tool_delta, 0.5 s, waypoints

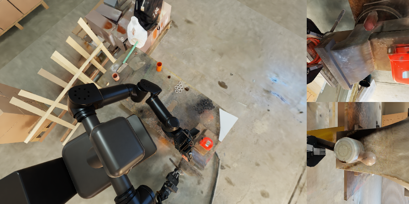R 199 1031 -292, 63 34 70, 74 -1 -67, 0. L 213 851 -172, 26 73 -63, 58 -64 -50, 47. Camera 1034, 0 98 22, 100 0 0

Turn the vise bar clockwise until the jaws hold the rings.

R539429484503499500500 L500500500500500500457
